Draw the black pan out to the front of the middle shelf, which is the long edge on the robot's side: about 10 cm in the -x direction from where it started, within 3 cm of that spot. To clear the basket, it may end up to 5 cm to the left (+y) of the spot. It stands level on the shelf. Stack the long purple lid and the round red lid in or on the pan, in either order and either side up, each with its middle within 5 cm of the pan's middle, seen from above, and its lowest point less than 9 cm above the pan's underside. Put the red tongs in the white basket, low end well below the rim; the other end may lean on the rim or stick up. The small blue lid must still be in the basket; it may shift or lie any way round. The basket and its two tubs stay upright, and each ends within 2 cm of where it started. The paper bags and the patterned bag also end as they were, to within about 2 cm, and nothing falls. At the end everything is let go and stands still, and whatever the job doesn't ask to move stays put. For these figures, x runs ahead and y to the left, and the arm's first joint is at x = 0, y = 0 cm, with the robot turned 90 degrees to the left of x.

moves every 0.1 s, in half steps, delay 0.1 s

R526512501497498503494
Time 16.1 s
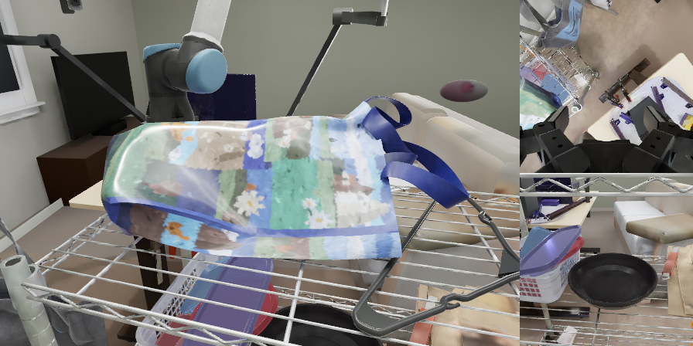C523 R411490420501600500442501581085

R551526502495496506494
R592546504491492511483
R612558505489490512489
R637570508487488512477
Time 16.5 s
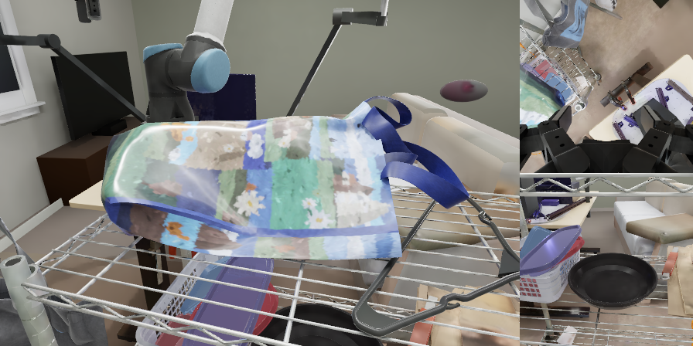C523 R422495420497600495439502579074

R644574509485488514487
R651576510484488515476
R648576510486486517487
R648578510487486515476
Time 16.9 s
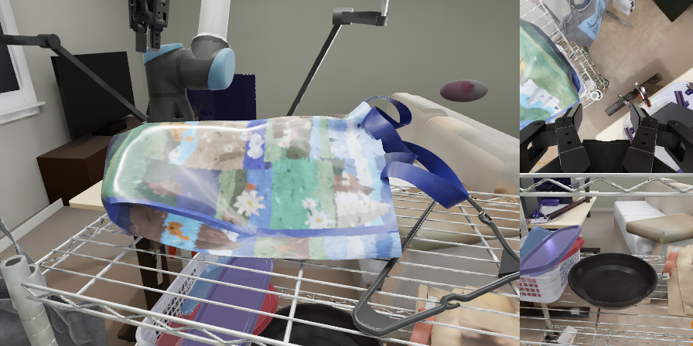C523 R448507421489598485433504574050

R648580510487486515486
R648580510487488515477
R648580510486488517488
R645582510486488517490
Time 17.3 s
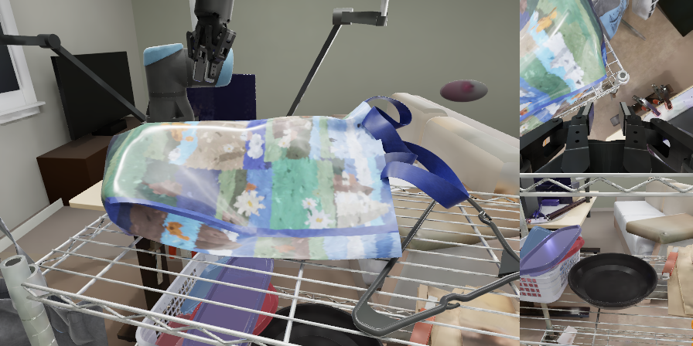C523 R478522422480594474426503567021

R644584509486488517500
R639590505484488518500
R636594500483488517500
R632602496480488517500
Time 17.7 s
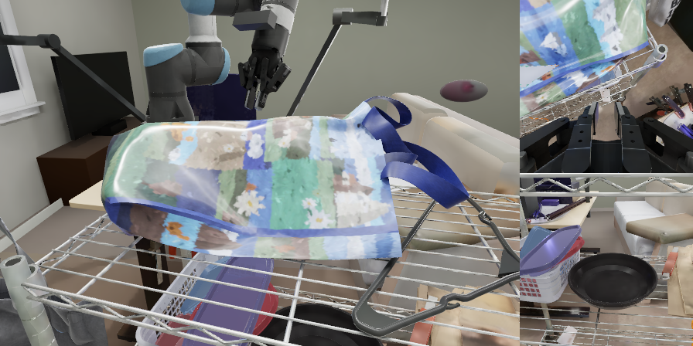C523 R501536423474589464421502562020

R626606493480490517500
R618616489479490518500
R611622486479490518500
R601630482476490519500
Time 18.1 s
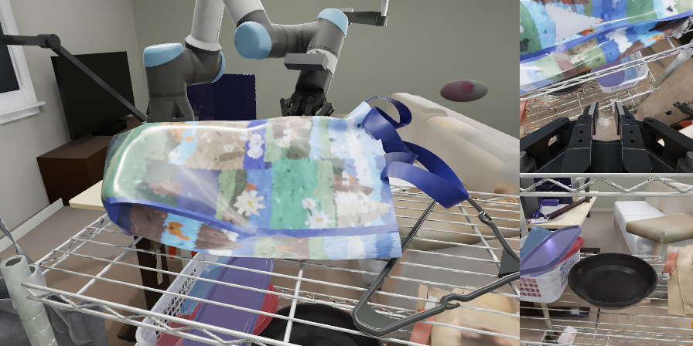C523 R524555421468581451417501556020

R595634480474492517500
R586640477474494517482
R582642476474494517482
R576644471474494517480
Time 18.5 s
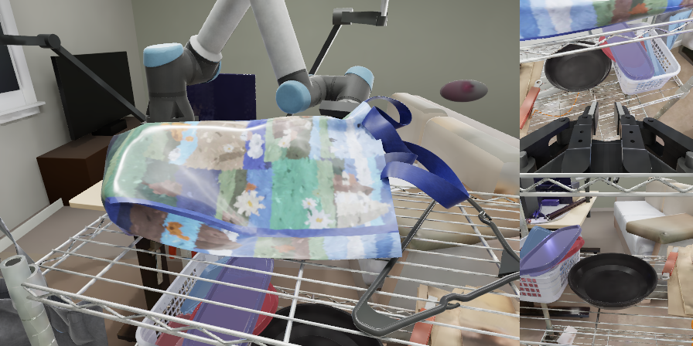C523 R541579416462568437415501552013

R572644467474492517495
R549636450477494514500
R530630436480494514500
R496604414484496510500
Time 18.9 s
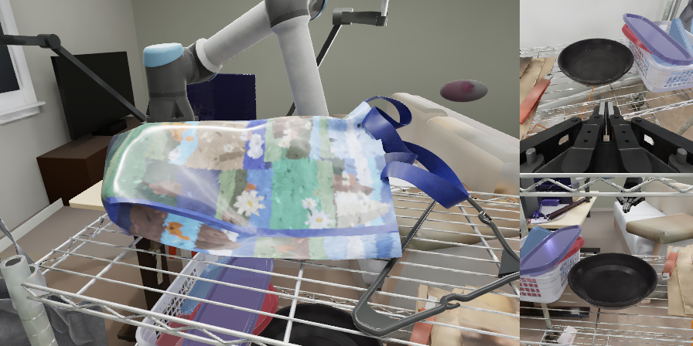C523 R553604409459553426412501548001

R474588403489498509500
R451562398493500505499
R445550402496500505499
R451534422
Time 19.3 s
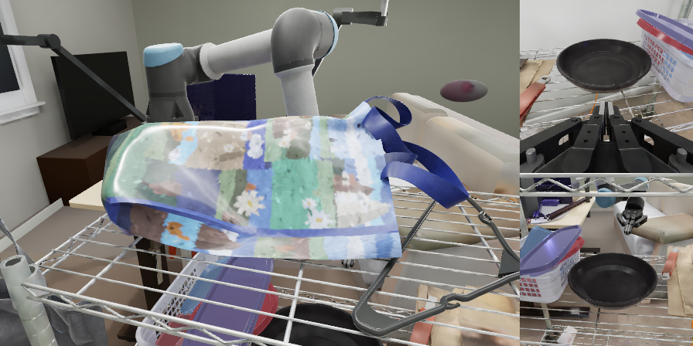C523 R549618391458546422412501547001

R459528440
R478516470
R486510488
R496504502
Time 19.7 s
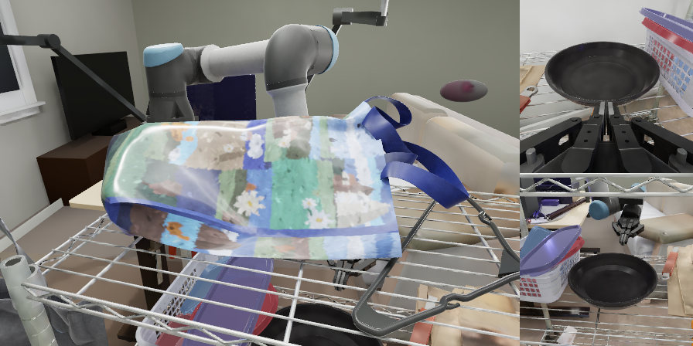C523 R543622381458545421412501547001

R497504503
R497504503
R497504503
R499504502
R499504502
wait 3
R492498479
R483496456
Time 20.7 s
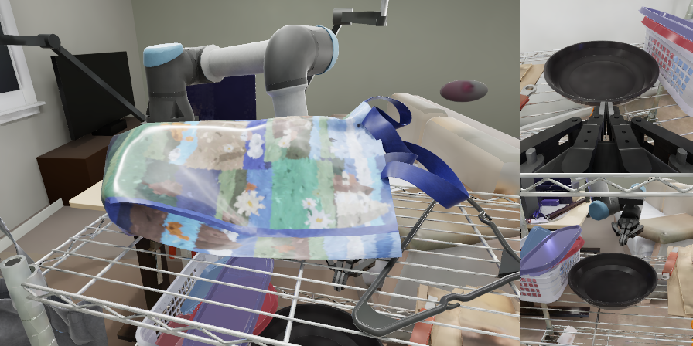C523 R543623381458545421412500547001

R473504431504500498499
R471516421
R478528441
R488532465
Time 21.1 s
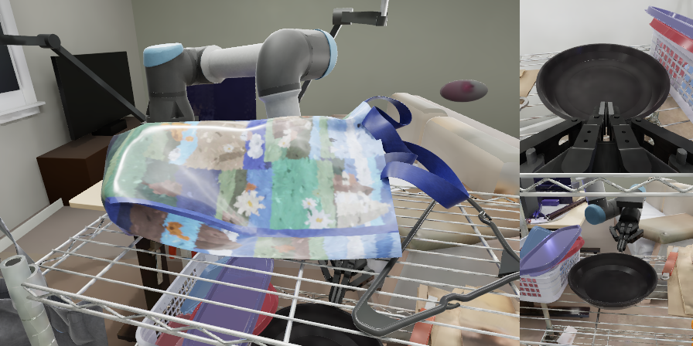C523 R538624370458547422412500547001

R496520489
R498508493
R506500508511500494499
R511502521522500487499
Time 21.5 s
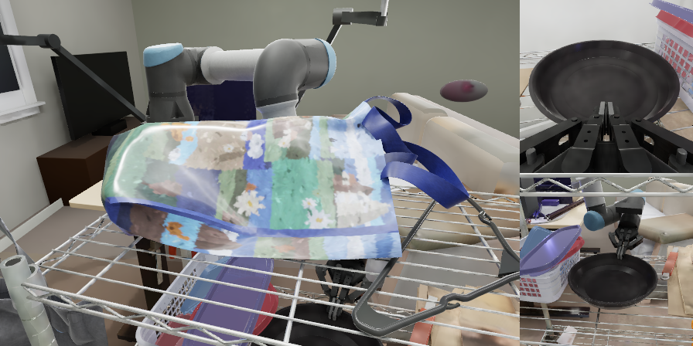C523 R537628368459548422412500547001

R521500537531500482499
R526500544531500482499
R530496550526500486499
R532496552518500489499
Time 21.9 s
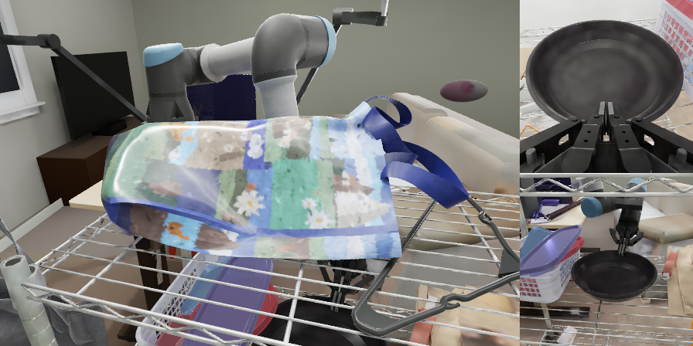C523 R540628374463564432412499547001

R532494555509500492499
R532494555507500495499
R532492555
R532492552
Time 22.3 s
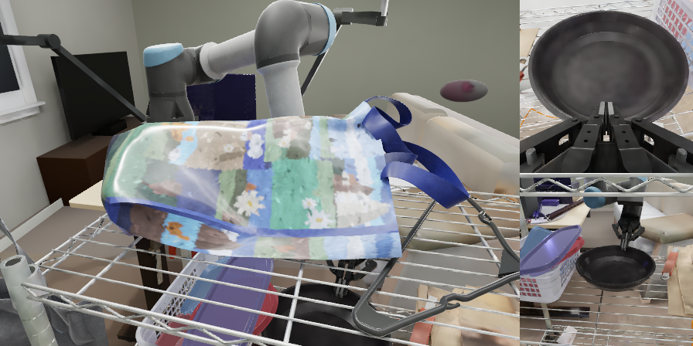C523 R546628385466570437412499547001

R529492546
R525490541
R516492524
R509492511
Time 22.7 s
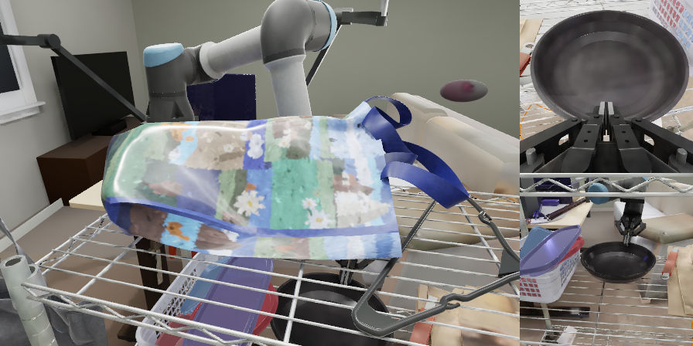C523 R549628392466570438412499547001

R503494500
R503494500
R503494500
R503494500
R503496500
R503496500
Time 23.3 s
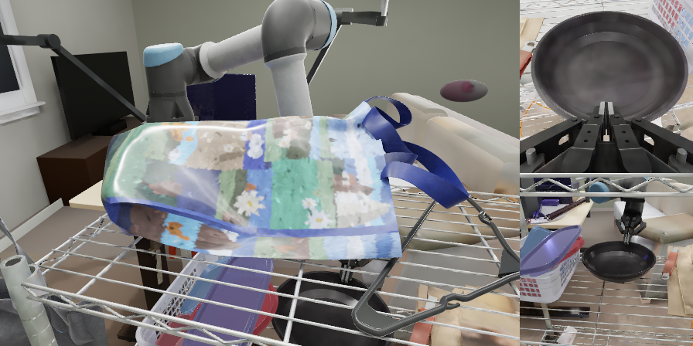C523 R550627393466570438412500547001

R501496498
hold
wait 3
R496472499502496504499
R492444501502496510499
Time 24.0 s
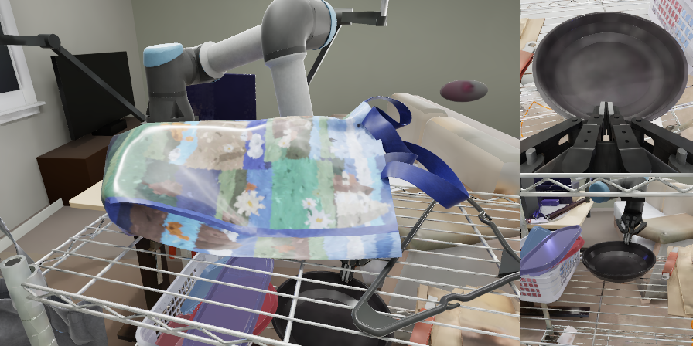C523 R550627393466570437412499547001

R467436501506488532514
R449450501511484552512
R432462502514478566525
R434462503514478568513
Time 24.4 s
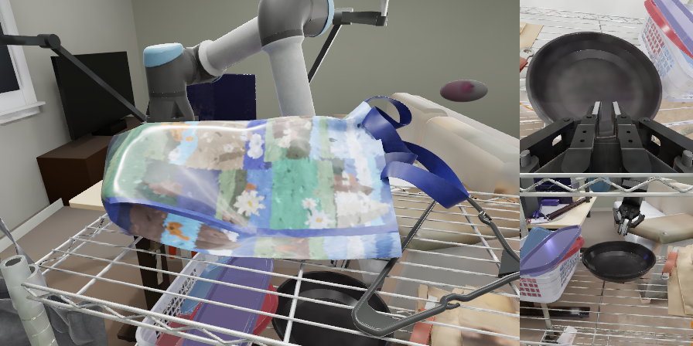C523 R544617393456565438411478539014

R431462503514478568519
R432462502516478570508
R428466498516478570506
R425470495516478570500
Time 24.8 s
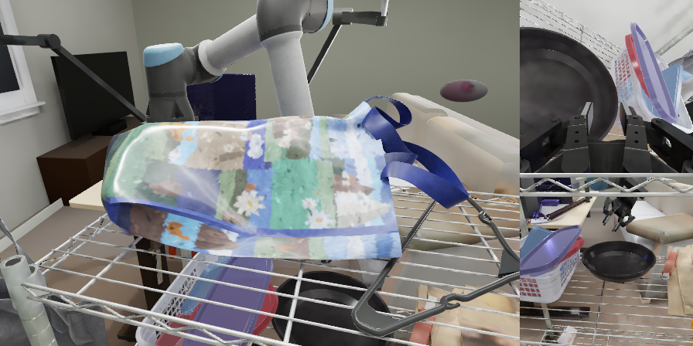C523 R532610393440548436425439524033

R417478488515478571500
R411488483515478571500
R419496483513480562500
R431500488512484550500
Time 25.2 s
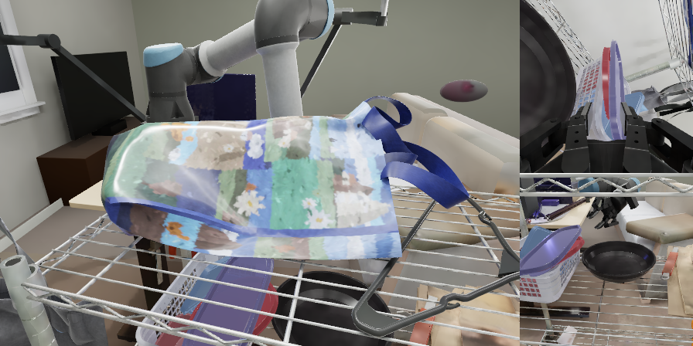C523 R518605390434526430456411509033

R460502494508492528500
R480506498505498512500
R496506502
R496506502
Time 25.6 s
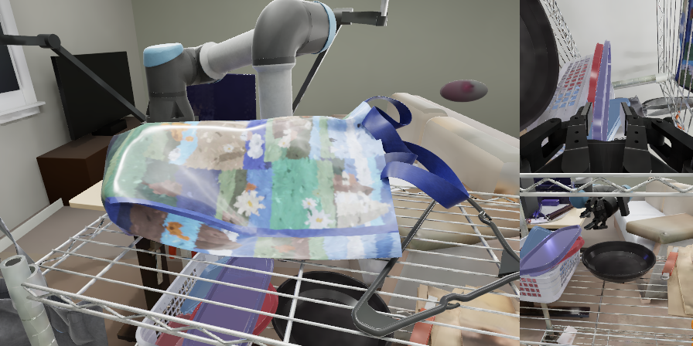C523 R511605389434518428471404503033

R496504502
R497504500
R499504502
hold
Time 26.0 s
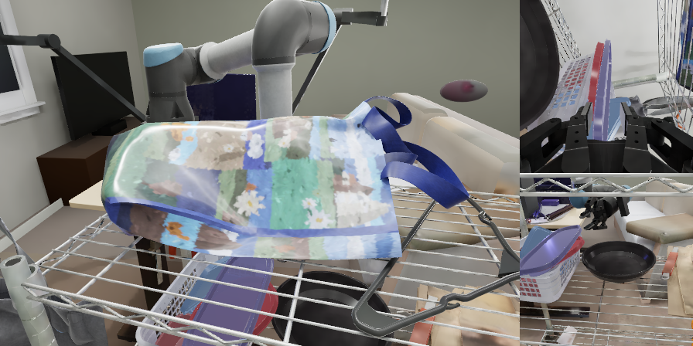C523 R511605389433518428471404503033

hold
hold
hold
R489506488
R477512475
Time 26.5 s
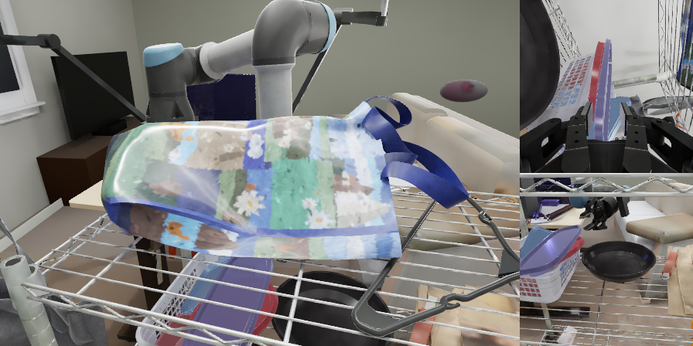C523 R511605389433518428471404503033

R469512465
R471510466
R483506480500500500467
R494504492500500500467
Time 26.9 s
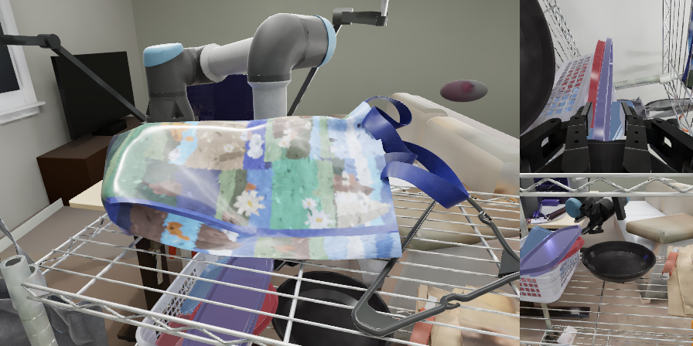C523 R506607384433518428471404503033

R500500500499500502468
R500498500500500503483
R500498500502498504487
R503498500502498504488
